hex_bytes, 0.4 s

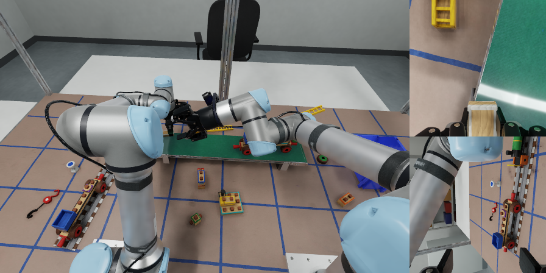R -103 522 501, -90 43 -2, 43 90 -1, 73. L -169 810 765, 0 100 -2, 20 -2 -98, 31. Camera 897, 1 74 67, 100 -1 0

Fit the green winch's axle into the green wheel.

8008008008008008002D6801803741800800800FF3
